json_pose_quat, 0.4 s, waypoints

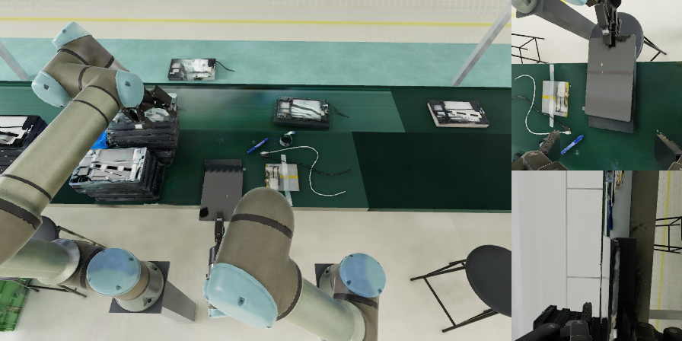R 235 84 25, 100 8 0, 0 0 -100, 32. L 417 240 336, -7 -51 -86, -4 86 -51, 87. Camera -172 -46 981, 54 0 -84, 1 -100 1
{"right": {"position": [0.235, 0.084, 0.025], "rotation": [0.518, -0.520, 0.480, -0.480], "gripper": 0.032}, "left": {"position": [0.417, 0.240, 0.336], "rotation": [0.038, 0.013, -0.964, 0.263], "gripper": 0.087}}

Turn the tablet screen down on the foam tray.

{"right": {"position": [0.235, 0.084, 0.026], "rotation": [0.519, -0.520, 0.480, -0.479], "gripper": 0.000}, "left": {"position": [0.418, 0.239, 0.336], "rotation": [0.037, 0.013, -0.964, 0.262]}}
